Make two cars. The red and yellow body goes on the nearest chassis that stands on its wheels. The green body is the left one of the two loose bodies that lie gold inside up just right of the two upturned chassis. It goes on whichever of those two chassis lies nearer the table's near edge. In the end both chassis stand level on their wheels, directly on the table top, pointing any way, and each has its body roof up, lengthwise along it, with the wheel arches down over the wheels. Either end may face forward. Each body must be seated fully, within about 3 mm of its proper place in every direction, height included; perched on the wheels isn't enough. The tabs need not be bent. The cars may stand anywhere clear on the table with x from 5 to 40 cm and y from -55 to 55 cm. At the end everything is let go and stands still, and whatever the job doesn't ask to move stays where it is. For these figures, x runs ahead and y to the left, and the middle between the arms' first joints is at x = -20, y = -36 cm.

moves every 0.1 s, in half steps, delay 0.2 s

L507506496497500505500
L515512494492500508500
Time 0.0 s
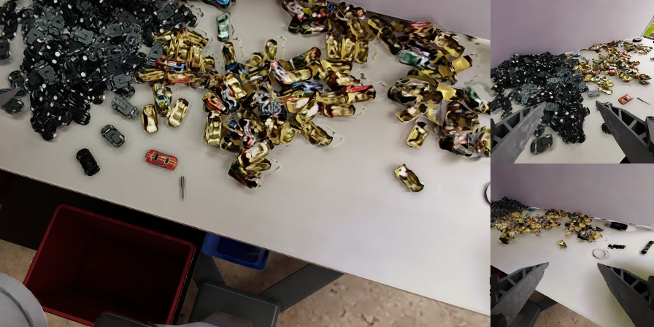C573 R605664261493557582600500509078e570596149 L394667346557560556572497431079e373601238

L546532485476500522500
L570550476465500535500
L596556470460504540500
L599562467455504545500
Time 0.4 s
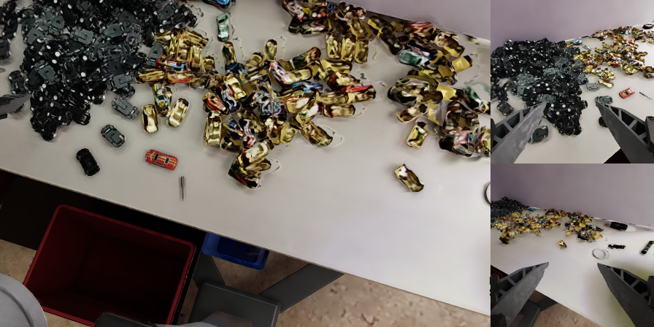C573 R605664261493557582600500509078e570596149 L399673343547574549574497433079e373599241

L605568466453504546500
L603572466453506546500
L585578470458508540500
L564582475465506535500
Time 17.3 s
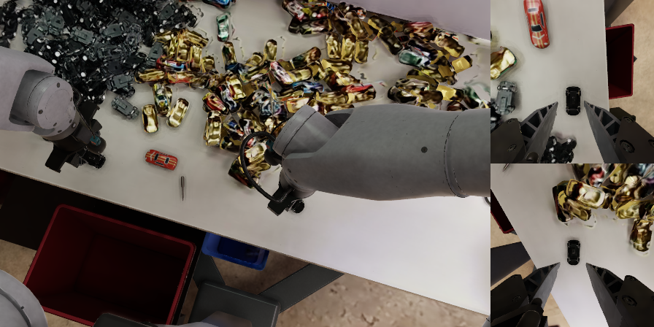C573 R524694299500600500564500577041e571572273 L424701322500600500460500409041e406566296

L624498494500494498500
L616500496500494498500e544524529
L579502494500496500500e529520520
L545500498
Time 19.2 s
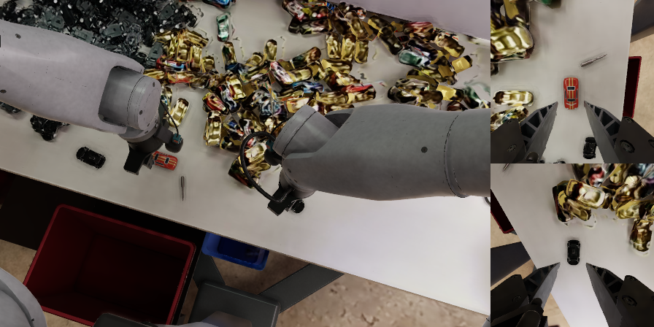C573 R524694299500600500564500577041e571572273 L455702321500600501468501405041e418571304

L502534498
L502524498
L501514496e522500507
L502506498498500498480e520494506
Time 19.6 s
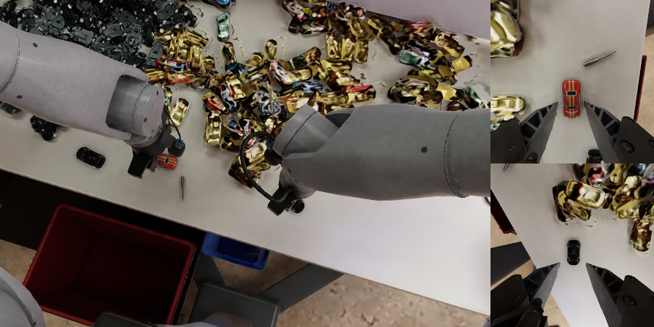C573 R524694299500600500564500577041e571572273 L455709321500600501468501405041e420576306

L494500501498500502480
L496500501500500502489
L498500498500500500493
L498500498500500500493
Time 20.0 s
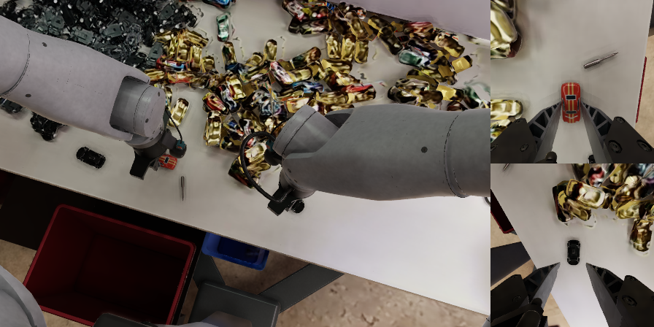C573 R524694299500600500564500577041e571572273 L456710321500600500468500405029e423576307

L498500498500500500493
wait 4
L500492500
L500486500
L492464500
L484446500
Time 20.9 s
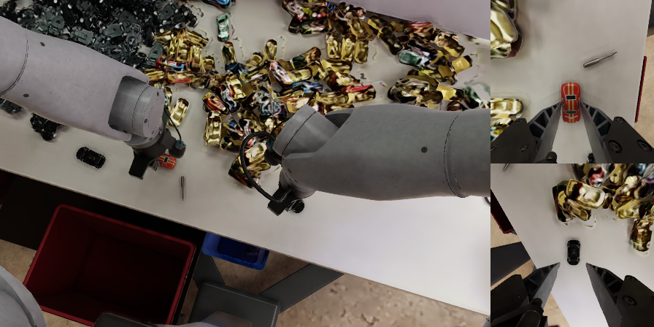C573 R524694299500600500564500577041e571572273 L455709321500600500468500405029e422574306

L448452506500504500490
L412468508500508500490
L383480508500508500490
L377484508500508500490
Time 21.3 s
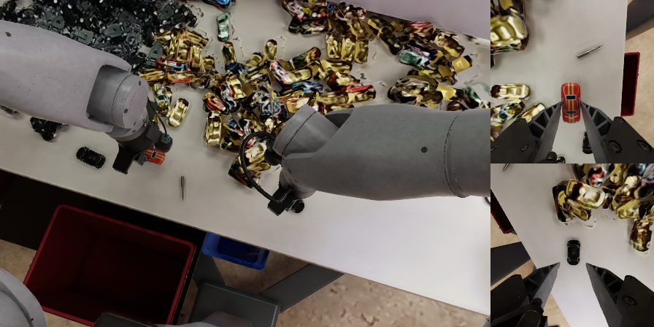C573 R524694299500600500564500577041e571572273 L448700321500600500465500407029e416567302

L377490508500506502490
L383492510500506502490
L420506508
L454518506502500500490
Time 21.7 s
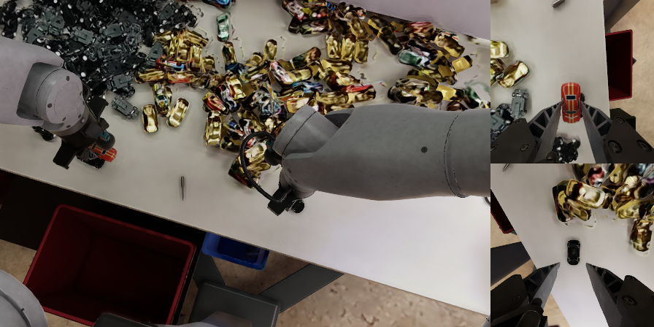C573 R524694299500600500564500577041e571572273 L424698322501600500457500410029e406563295

L484518502
L491512498
L498506502
L501502504
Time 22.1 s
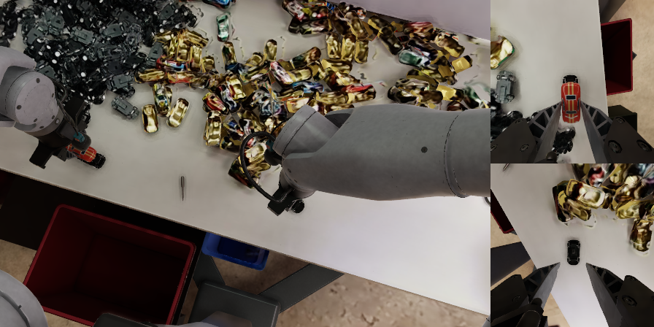C573 R524694299500600500564500577041e571572273 L416700323501600500457500410029e403564294

L503500503
hold
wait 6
L505504497
L511508495
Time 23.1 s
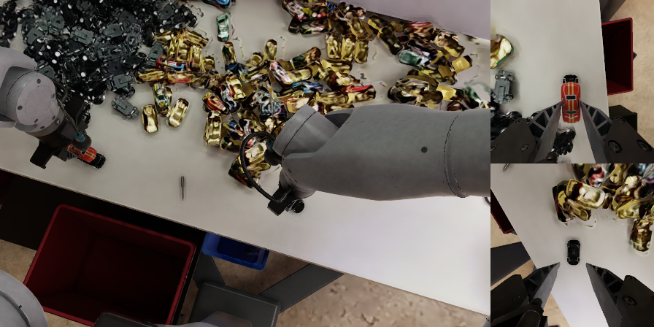C573 R524694299500600500564500577041e571572273 L416701323501600500456501410029e403565294

L512520491
L514528491
L506528492
L502526498
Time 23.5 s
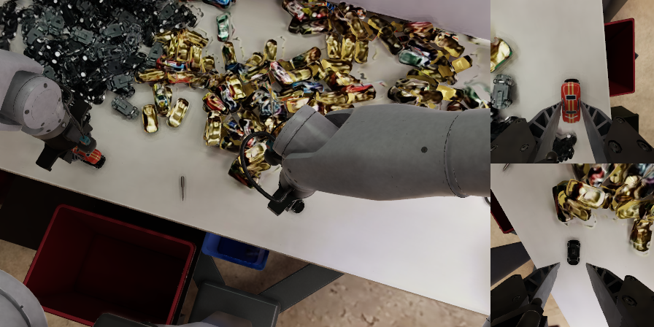C573 R524694299500600500564500577041e571572273 L418703322501600501457501410029e404566295

L498518498
L500512498
L500506500
L500504500
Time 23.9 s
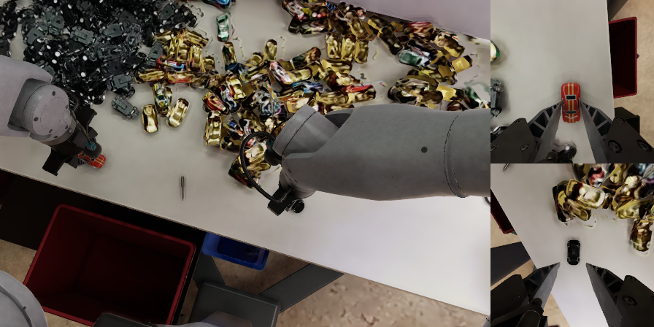C573 R524694299500600500564500577041e571572273 L418708322501600500456501410029e405570297

hold
hold
hold
hold
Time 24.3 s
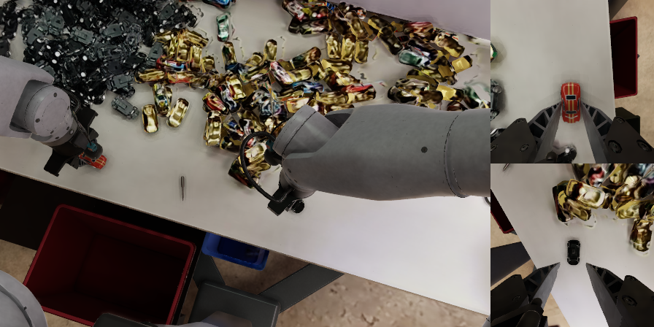C573 R524694299500600500564500577041e571572273 L418709322501600500456501410029e405571297

hold
hold
L500502500500500502514
L500502500500500502514
L502500498500500500509
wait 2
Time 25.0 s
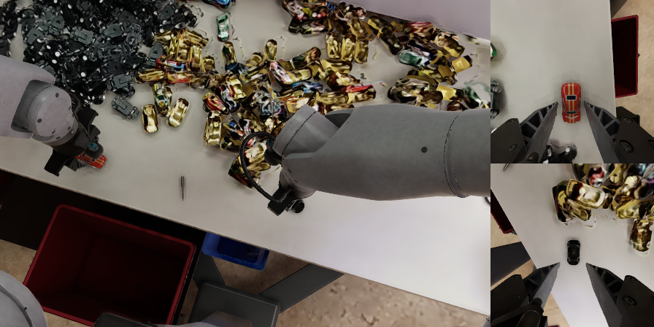C573 R524694299500600500564500577041e571572273 L418709322500600501456501410041e405571298

hold
L498496498
L498492500
L500468500
L502448500
L526456523500484500508
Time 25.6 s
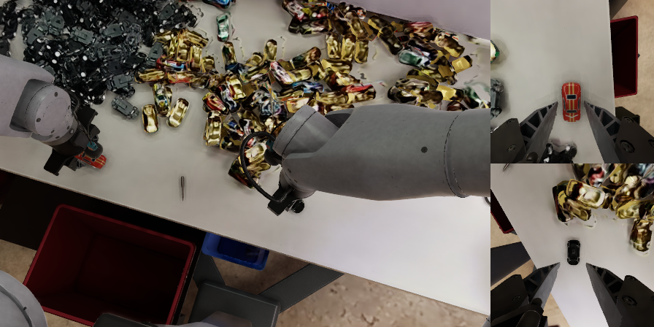C573 R524694299500600500564500577041e571572273 L418707322500600500457500410041e405569297

L550472538500470500508
L582486561502456500518
L601498571502446500514
L607502574502446500519
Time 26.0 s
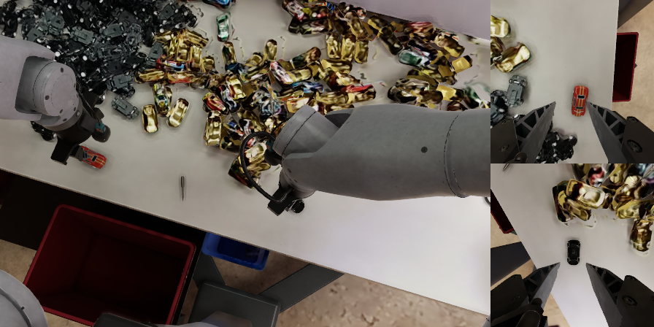C573 R524694299500600500564500577041e571572273 L425700326500600500473500404052e407566297

L602504569500448500513
L571504549500466500510
L542502529502484500500
L515502511500492500500
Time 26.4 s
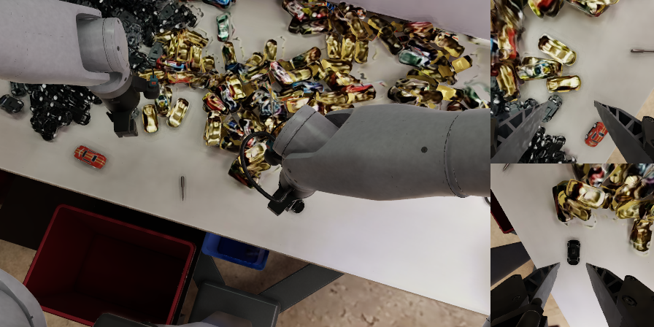C573 R524694299500600500564500577041e571572273 L445699340500600500512500401075e415572303

L507500505
hold
hold
hold
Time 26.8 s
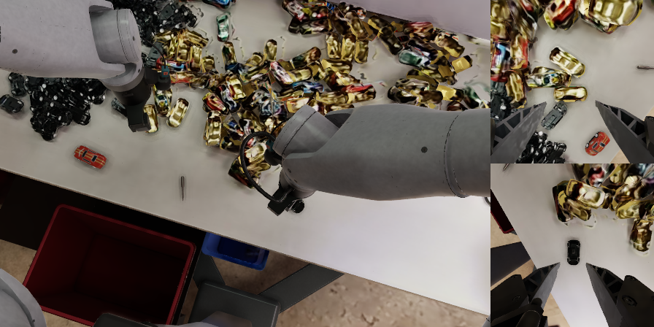C573 R524694299500600500564500577041e571572273 L448700342500600500518500402078e418574305

L500508502
L500514502
L502526500
L502534502
L502536500
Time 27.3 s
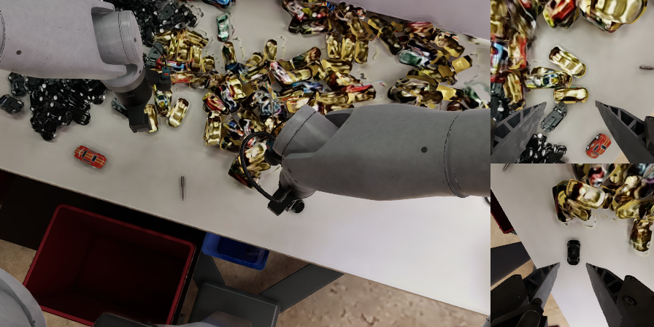C573 R524694299500600500564500577041e571572273 L448702343500600500518500402078e419576306

L500534500e527514510
L500522500500502500495e527504508
L494514499
L496506501500500500483
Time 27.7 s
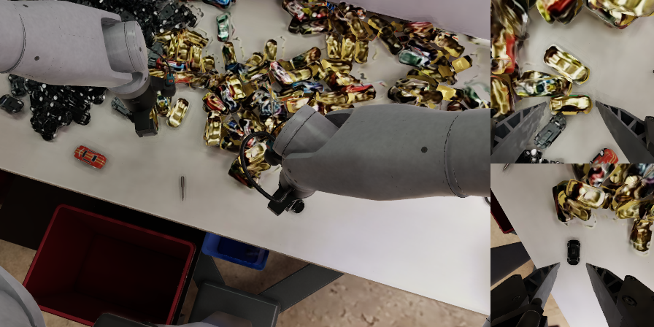C573 R524694299500600500564500577041e571572273 L449709343500600500517500401076e422580307

L496502499500500500485
L496500501500500500492
L496500499500500500492
L496500499500500500492
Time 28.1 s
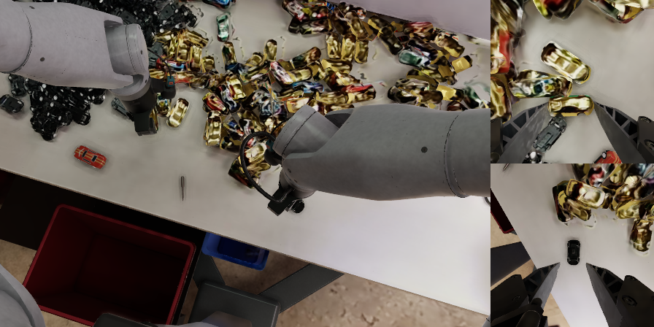C573 R524694299500600500564500577041e571572273 L449709343500600500517500401067e423580308

L496500501
L498500500
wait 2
L498494500
L498486500
R495492503502498508500 L502460500502500500490
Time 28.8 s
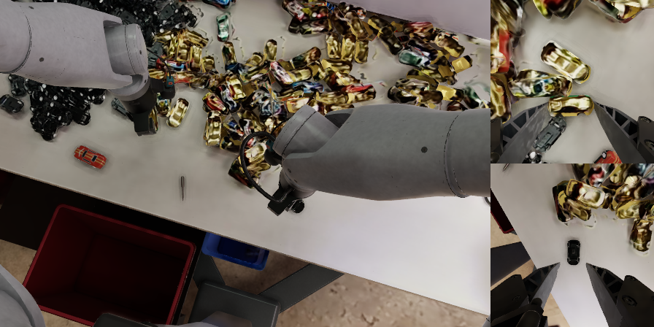C573 R524694299500600500564500577041e571572273 L449709342500600500517500401067e423579308

R491486506504494516500 L506438499503502497490
R478466519513486538500 L519434492517514486490
R465450526517480558500 L529436483528526477490e441438458
R467442528519478565500 L537444465534534470490e426450447
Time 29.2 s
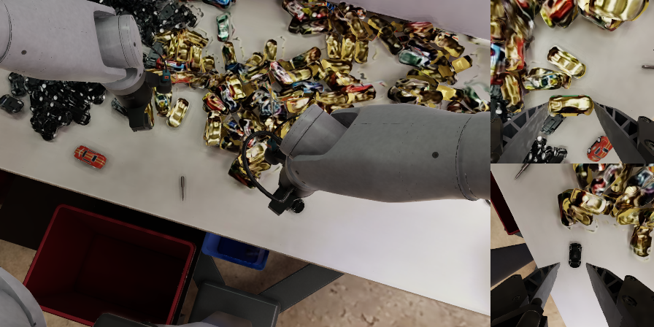C573 R521692300489599503559504580041e575572271 L449701343502600504514503401067e419573305

R466440532520478567500 L541446466543540465490
R469442534520478567500 L544450457543540463490
R469446534520478567500 L546450459542540462490
R464446533520476567500 L544452461542540462490
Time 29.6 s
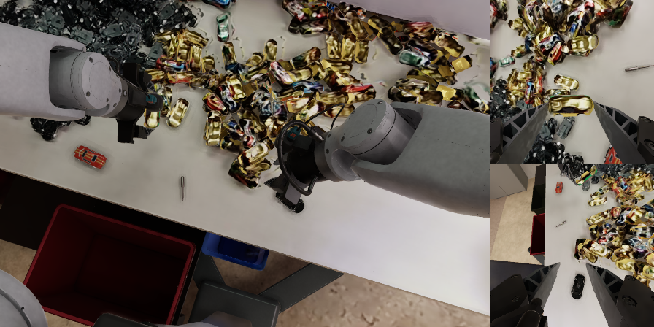C573 R511679306443581509537516592041e588574261 L456689338527592528490532406067e404565295

R462450533519476565500 L541454462543540463490
R458452532519476565500 L539454464543540465490
R452454532520474567500 L539454464543540463490e458540469
R438464525518476560500 L539456466543540463490e461552474
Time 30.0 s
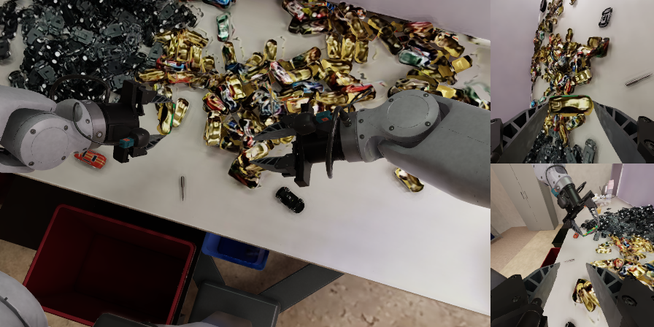C573 R503666312409542503510513599041e590588261 L466678331561567542476566429067e392567285

R424474519514480550500 L535458472543538465490
R438486508507488529500 L537456475543538465490
R462500503502496510500 L539456475543540465490
R486500501 L537460475540538468490
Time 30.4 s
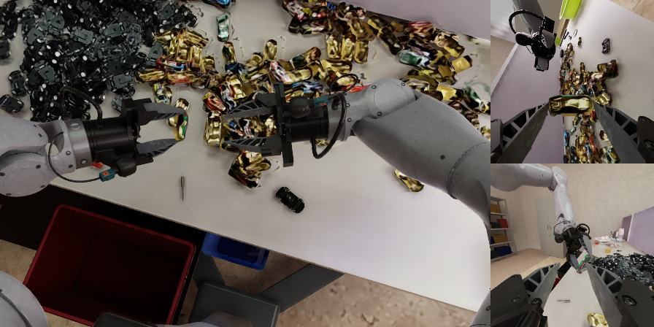C573 R491657317401503490490501600041e579606267 L475667324588533535480591464067e387576282

R496498501e501510496 L537464475538538469490
Re505510493 L527478482526526480490
L516494490512514491490
L507496496505506497490e519500520
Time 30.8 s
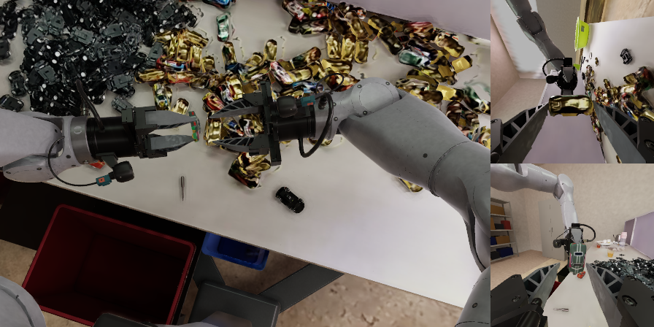C573 R488657317401501489489500599041e576609269 L483658318599502513498600498067e391584288

L504498501e513496513
hold
hold
hold
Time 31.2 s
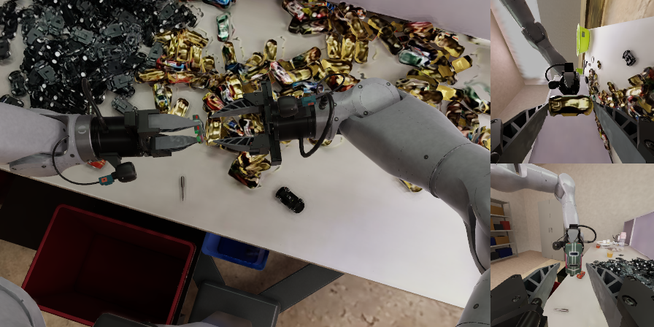C573 R488657317401501489489500599041e577610268 L484657317600500510500600500067e394585291

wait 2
R494500501500498502500
R488500503500494502500
R473500500500494502500
R463498498
R470498497
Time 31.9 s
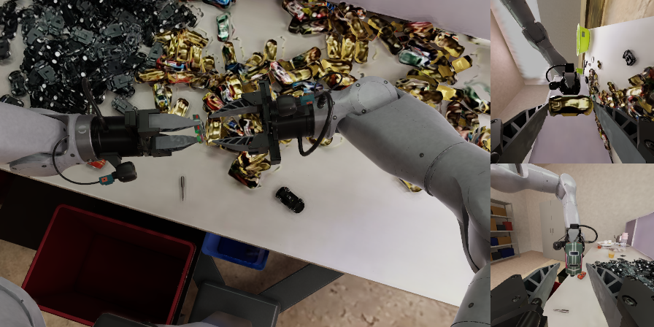C573 R486657317401500487487500599041e575611269 L484657318600500510500600500067e394585291

R478500495
R489500496500498500480
R495500497500496500480
R498500500500498500490
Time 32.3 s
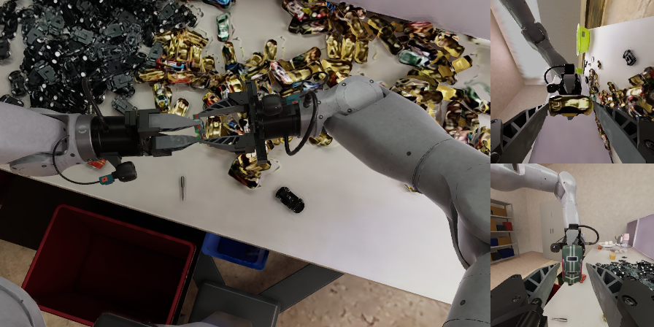C573 R481657317401499487487500599036e573611270 L484657318600500510500600500067e394585291

R498500500500500500491
R498500498500500500491
R500500498500500500491
hold
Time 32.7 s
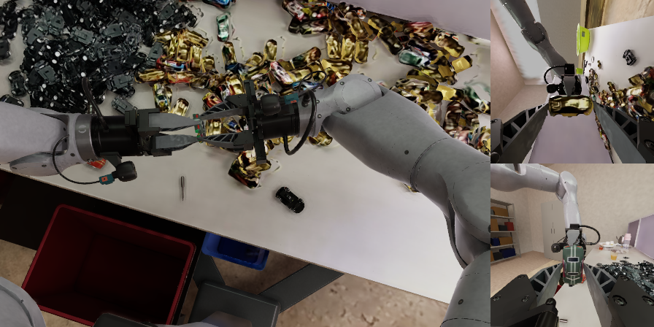C573 R481657317401499486486500599031e572611270 L484657318599500510500600500067e394585291

hold
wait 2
L500500500500500500514
L500500500500498500512
L500500500500498500508
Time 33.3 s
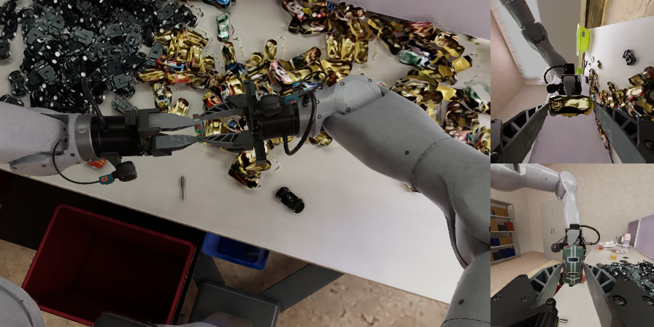C573 R481657317401499486486500599031e572611270 L484657318600500510500600500068e394585291

hold
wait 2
R502500502 L496500501
R503500503 L494500499
R521504503499502496490 L468502495
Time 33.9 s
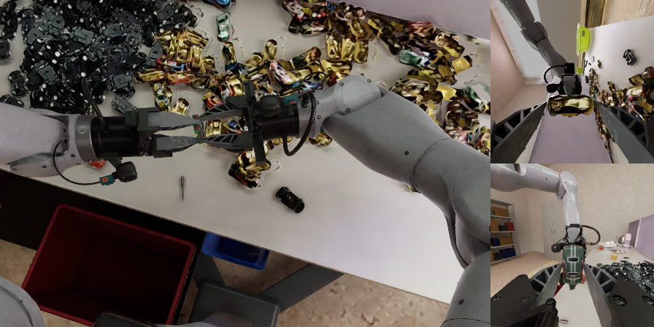C573 R481657316401499485485500599031e573611270 L484657318599500511500600500077e393585291

R537508502498504492490 L445502492e486494485
R556524493493512471490 L421504496e475494473
R562538484487520454490 L412504493
R568540476486526446490 L409504496
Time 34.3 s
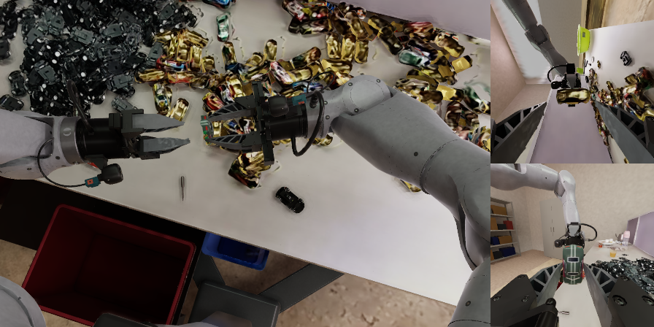C573 R486659316401506488488502599031e576608269 L476657316599500510500600500077e391584288

R567544472484528440490 L413502495
R565542469484526438490 L440502499e466514452
R561540470484526438490 L466504502e470518458
R559542470484526440490 L485496506
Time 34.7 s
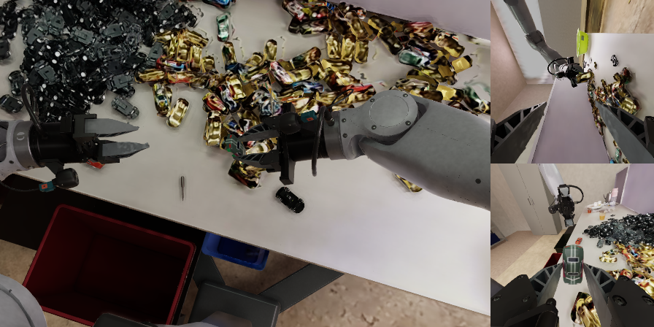C573 R498670312411545503511515598031e588591262 L460657314600500510500600500077e385583281

R556542469484526440490e507452486 L495498503
R554544469484526438490e494466499
R548542468484524440490 Le493510485
R544546469484522440490 Le490512484
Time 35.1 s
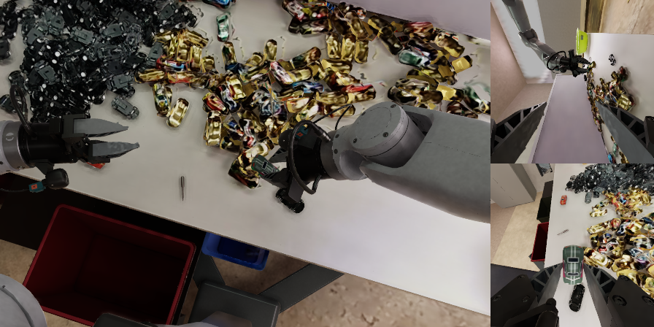C573 R512681306443582510539515591031e591578259 L457657315599500511500600500077e382585276

R546552467482524440490
R536562469484520450490
R527570473486514458490
R512550483492506475490
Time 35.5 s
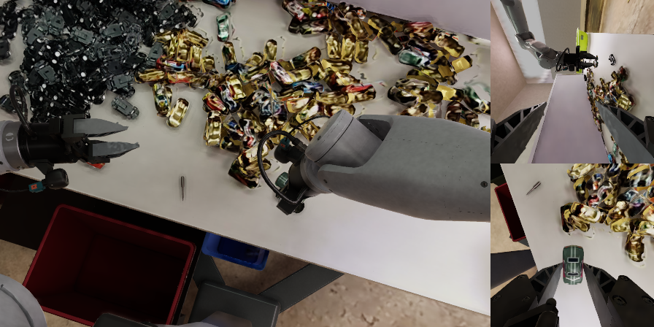C573 R524692300486599507561503579031e584577265 L457657315599500511500600500077e381586275

R498528490496500491490
R499512496e480496513
R500506498e487490507 Le496508493
Le496508493
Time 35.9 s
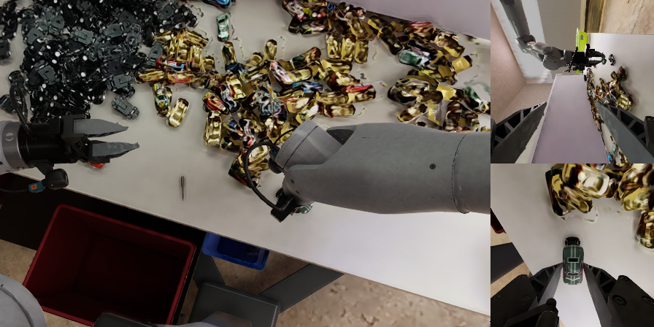C573 R526700298501600502565498576031e577581272 L457657315599500511500600500077e381586274

hold
hold
hold
hold
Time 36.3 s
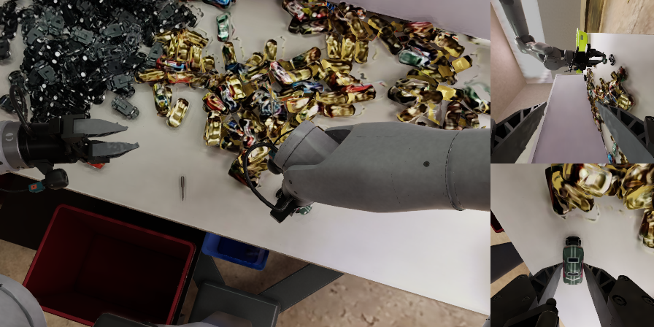C573 R526701297502600502565497576031e575581273 L457657315599500511500600500077e380587273

hold
R497504503
R492510508
R487522507498498502490
R485530506
R490530502e476512514
R495528497e480508513
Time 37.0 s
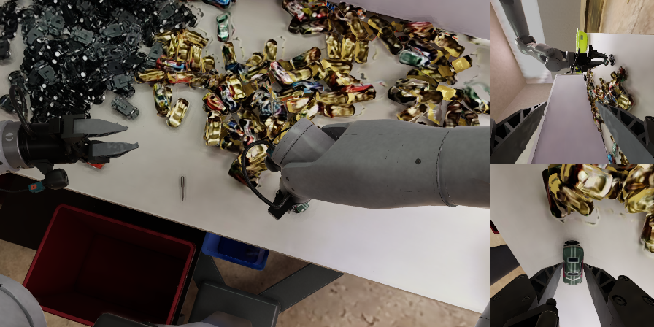C573 R525703299501600502565498576031e573582274 L457657315599500511500600500077e380587273

R502520498
R500514498
R499508496
R499506496
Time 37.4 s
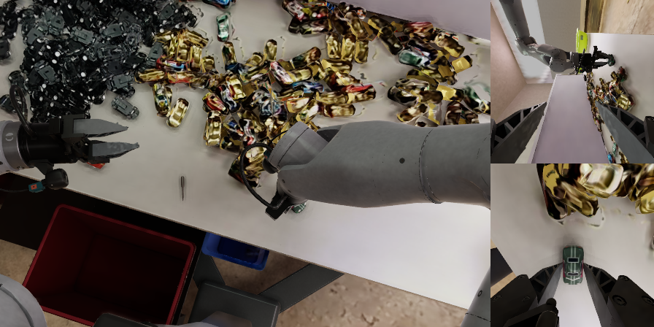C573 R524708300501600502565498576031e570584276 L457657315599500511500600500077e380587273

R500504498
R500504498
hold
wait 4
R500500500500500500514
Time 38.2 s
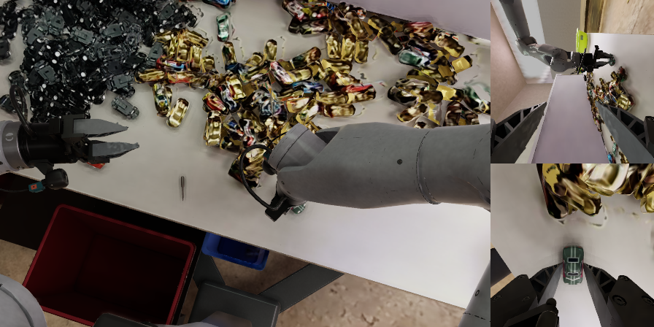C573 R524709299501600501565498576031e570585276 L457657315599500511500600500077e380587273

R500500500500500500513
R500500500500500500509
hold
hold
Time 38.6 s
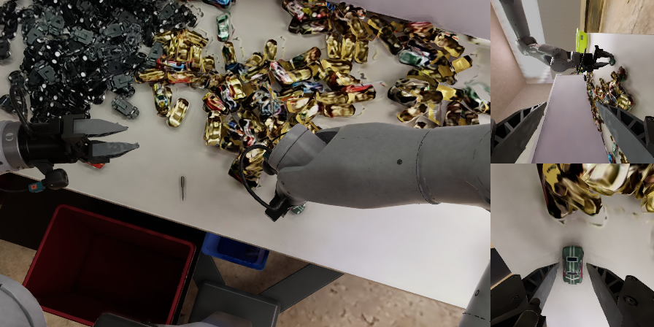C573 R524709299501600501565498576043e570585276 L457657315599500511500600500077e380587273

hold
R500498500
R500496500
R500472500
R500450500
R499434506
R499430506
R499448506
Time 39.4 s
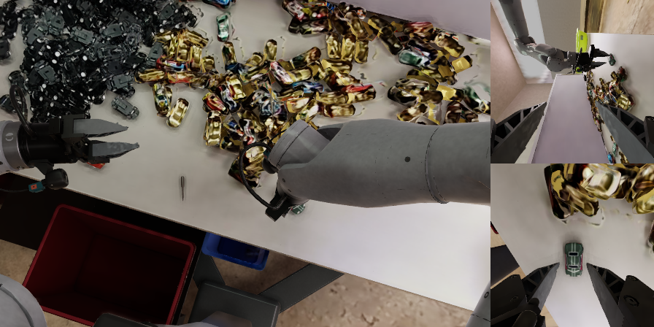C573 R524703299501600501564499577043e571581275 L457657315599500511500600500077e380587273

R501468506e491462496
R500486502e488474501
R502494502
hold
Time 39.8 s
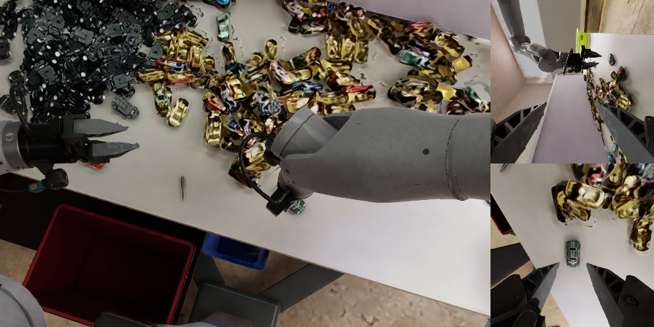C573 R524694300501600501565498576043e572574273 L457657315599500511500600500077e380587273

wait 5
R498506500
R498512500502500498500
R497534497506500490495
R497552495507498486495
R496552491504496491500
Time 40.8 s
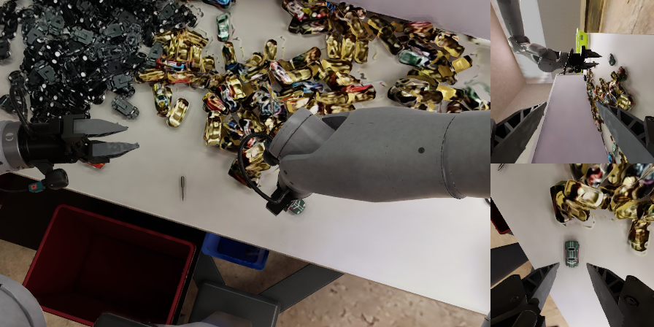C573 R524696300503600503565496576042e570574274 L457657315599500511500600500077e380587273

R497544495
R502538498
R502534502
R502524500
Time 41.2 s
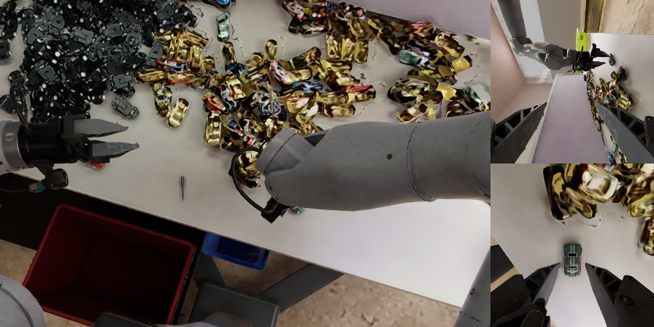C573 R524705299508599506563490577039e566580277 L457657315599500511500600500077e380587273

R502516500
R500508500500500498483
R500504500500500498483
R500502500500500500491
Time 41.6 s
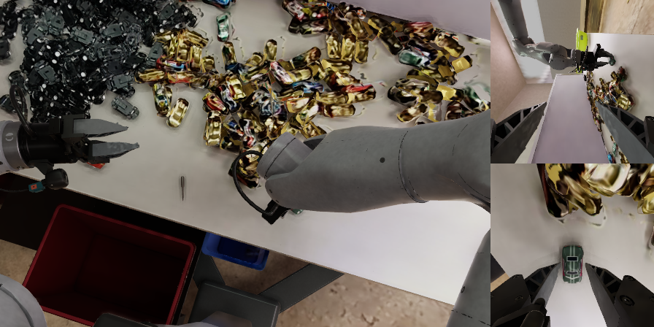C573 R524709299508599506563490577035e565583278 L457657315599500511500600500077e380587273

R500502500500500500491
R500502500500500500491
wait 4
R500498500
R500494500
R500478498
R502462500
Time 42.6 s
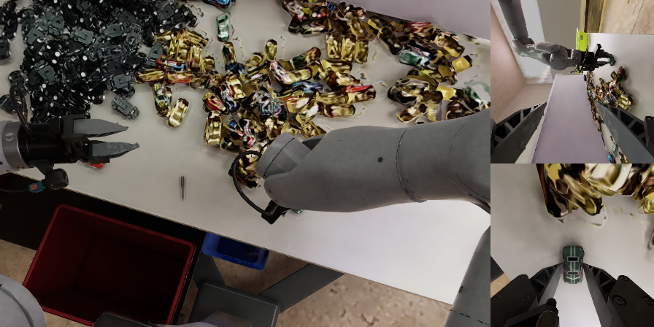C573 R525709299509599506563490577031e565583278 L457657315599500511500600500077e380587273

R515454493495502507490
R527454484493504514490
R535462482493504514490
R535470482492504512490
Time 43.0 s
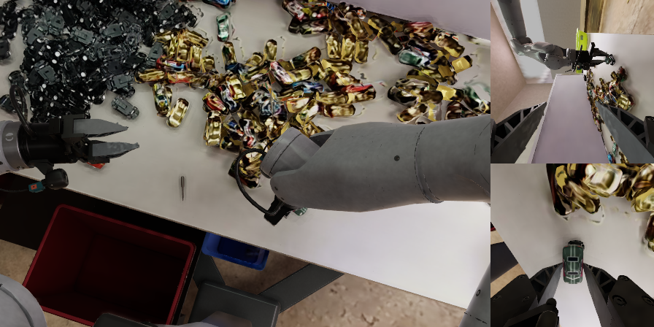C573 R526703297505600503564495577031e569578276 L457657315599500511500600500077e380587273

R522490491495504507490
R512508499
R504512499
R502510498
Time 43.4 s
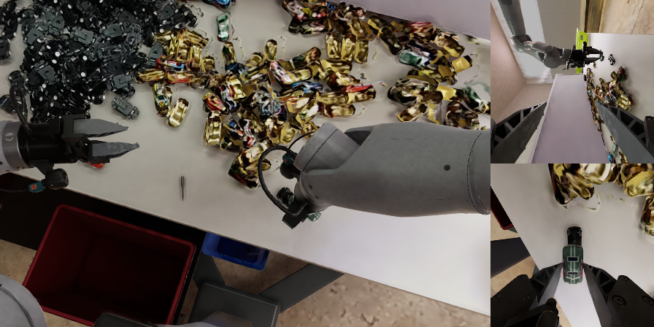C573 R531699294498600499565502576031e577574271 L457657315599500511500600500077e380587273

hold
hold
hold
hold
